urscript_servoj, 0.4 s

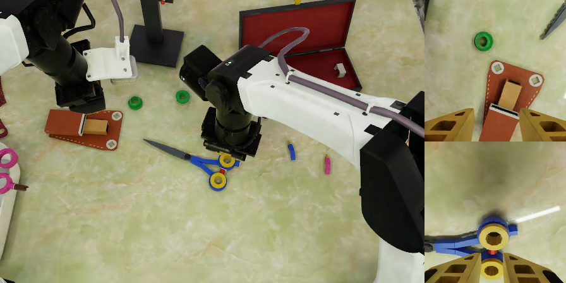R joints 42 116 88 -63 0 61, 284 -56 55, -1 -1 -100, -34 -94 1, 17. L joints -16 104 87 -60 7 63, 370 186 125, 17 -18 -97, -97 -21 -13, 36. Camera 2 3 707, 42 -4 -91, -2 -100 4
servoj([0.7280, 2.0246, 1.5441, -1.1008, -0.0009, 1.0653]) # right
rq_move(209) # right
servoj([-0.2810, 1.8154, 1.5164, -1.0470, 0.1271, 1.0967]) # left
rq_move(156) # left

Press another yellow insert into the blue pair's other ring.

servoj([0.7285, 2.0414, 1.4788, -1.0139, 0.0007, 1.0650]) # right
rq_move(208) # right
rq_move(157) # left
